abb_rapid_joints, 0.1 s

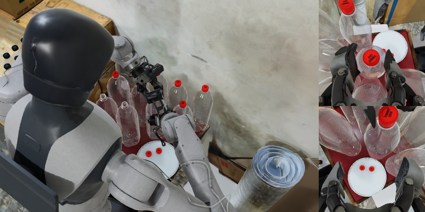R joints -59 -31 53 -134 -28 0 56, 350 -81 309, 39 62 -68, 84 -54 0, 94. L joints 8 -55 -7 -86 21 -49 -26, 414 -29 330, -13 -80 -58, -99 15 0, 43. Camera -210 -459 1356, 47 31 -82, 55 -83 0
T_ROB_R: MoveAbsJ [-58.6,-30.5,53.0,-134.1,-28.4,0.1,56.1], vmax, fine, tool0;
T_ROB_R: g_MoveTo 93.7;
T_ROB_L: MoveAbsJ [8.3,-55.2,-6.7,-85.7,20.7,-48.7,-26.0], vmax, fine, tool0;
T_ROB_L: g_MoveTo 42.9;

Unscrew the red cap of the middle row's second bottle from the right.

T_ROB_R: MoveAbsJ [-53.4,-32.5,55.6,-132.2,-23.4,-2.0,60.0], vmax, fine, tool0;
T_ROB_R: g_MoveTo 94.3;
T_ROB_L: MoveAbsJ [6.8,-55.0,-4.9,-85.7,20.6,-48.4,-25.0], vmax, fine, tool0;
T_ROB_L: g_MoveTo 43.4;
